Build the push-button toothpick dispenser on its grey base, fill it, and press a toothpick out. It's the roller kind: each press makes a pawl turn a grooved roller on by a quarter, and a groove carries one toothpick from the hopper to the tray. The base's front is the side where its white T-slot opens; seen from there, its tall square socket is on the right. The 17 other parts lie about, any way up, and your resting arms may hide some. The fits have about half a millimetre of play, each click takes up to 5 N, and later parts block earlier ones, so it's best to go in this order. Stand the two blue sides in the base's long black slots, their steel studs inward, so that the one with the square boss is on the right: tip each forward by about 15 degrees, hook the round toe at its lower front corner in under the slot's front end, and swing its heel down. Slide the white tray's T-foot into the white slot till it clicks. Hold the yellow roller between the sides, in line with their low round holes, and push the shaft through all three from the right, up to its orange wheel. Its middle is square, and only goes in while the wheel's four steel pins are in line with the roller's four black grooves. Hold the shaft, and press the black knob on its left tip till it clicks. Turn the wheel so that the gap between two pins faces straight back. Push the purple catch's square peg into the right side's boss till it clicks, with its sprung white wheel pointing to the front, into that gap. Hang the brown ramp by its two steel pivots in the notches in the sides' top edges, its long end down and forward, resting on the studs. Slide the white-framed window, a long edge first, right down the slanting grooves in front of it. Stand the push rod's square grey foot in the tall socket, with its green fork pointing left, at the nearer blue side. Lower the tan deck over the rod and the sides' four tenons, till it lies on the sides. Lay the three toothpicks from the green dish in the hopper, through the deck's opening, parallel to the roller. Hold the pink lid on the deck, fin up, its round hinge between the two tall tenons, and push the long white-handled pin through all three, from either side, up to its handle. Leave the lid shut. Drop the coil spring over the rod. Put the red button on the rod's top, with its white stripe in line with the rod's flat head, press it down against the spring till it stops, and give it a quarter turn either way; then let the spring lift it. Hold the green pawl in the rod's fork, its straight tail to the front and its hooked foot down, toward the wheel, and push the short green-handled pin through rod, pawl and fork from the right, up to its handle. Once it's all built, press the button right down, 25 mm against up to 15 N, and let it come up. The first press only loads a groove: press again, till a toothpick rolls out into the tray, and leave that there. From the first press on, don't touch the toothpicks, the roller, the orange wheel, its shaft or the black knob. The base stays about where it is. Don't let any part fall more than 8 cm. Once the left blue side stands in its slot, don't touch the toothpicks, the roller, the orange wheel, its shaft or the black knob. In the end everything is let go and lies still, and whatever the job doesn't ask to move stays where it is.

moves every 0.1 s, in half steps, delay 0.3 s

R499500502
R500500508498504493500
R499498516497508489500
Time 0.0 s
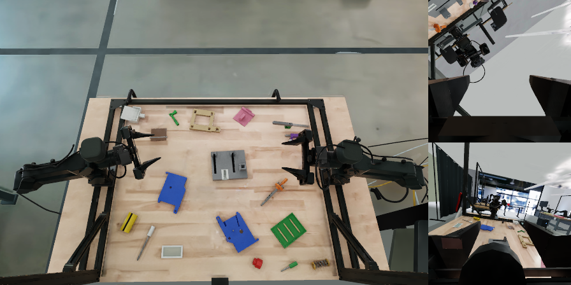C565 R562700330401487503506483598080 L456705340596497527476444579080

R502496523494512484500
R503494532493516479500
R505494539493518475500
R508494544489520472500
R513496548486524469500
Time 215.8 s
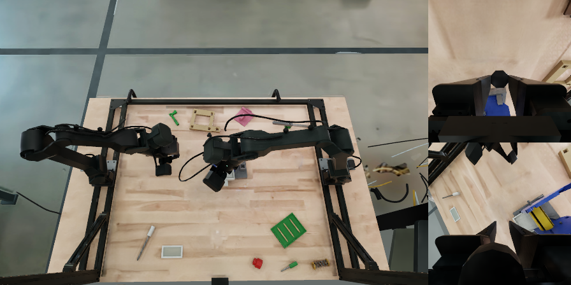C565 R506718319460592496547525585022 L466742345548586517491486599022

L529498492497502482490
L522500496498500487490
L522500496498500487490
L525500493498502487490
L529498492496502484490
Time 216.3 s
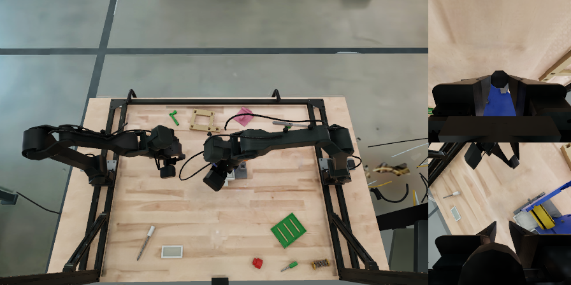C565 R507719319461592494548526583022 L472742344559579515491488599022

L529498494497502482490
L524500496498500487490
L523500494498502487490
L527500493496502486490
L529500494496502484490
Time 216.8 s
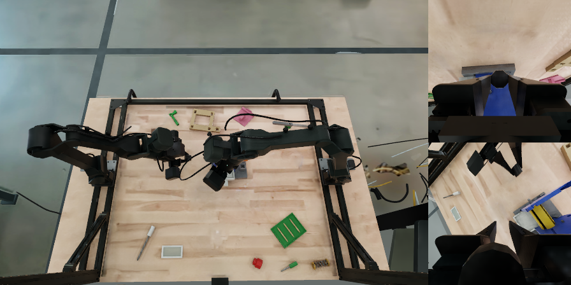C565 R507719319461592494548526583022 L479741342569571513490492599022

L526500495498502487490
L523500494498502487490
L518500497498500491490
L516500496498500493490
L517500499498502493490
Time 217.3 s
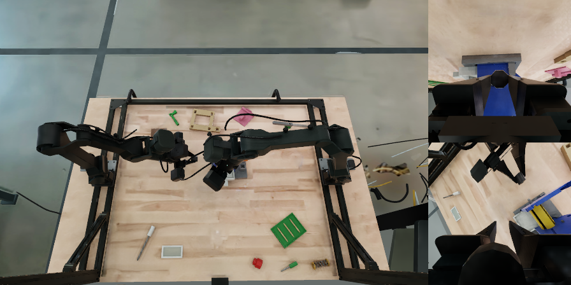C565 R507719319461592494548526583022 L486741341578562510491495599022

L515500498498502493490
L515500498
L513500498499502496490
L513500499500500494490
L511500499
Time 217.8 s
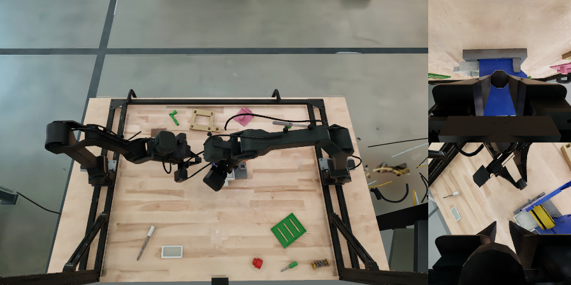C565 R507719319461592494548526583022 L490742340582557508492498600022

L509502496499500496490
L509502498
L510500501499502496490
L511502499
L513500499497502495490
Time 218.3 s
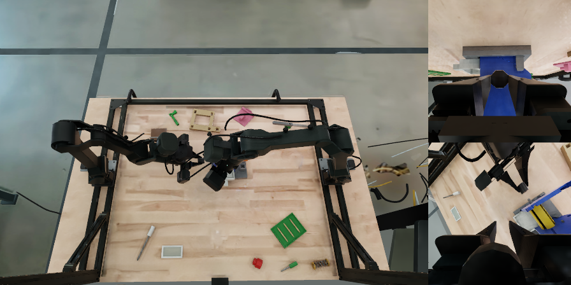C565 R507719319461592494548526583022 L493742340584553508492498600022

L511500497
L511500497499500496490
L511502499
L508500500499500496490
L504500499
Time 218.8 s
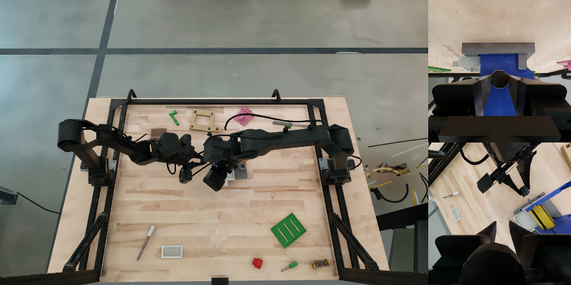C565 R507719319461592494548526583022 L496742339586551506493500600022

hold
hold
hold
hold
hold
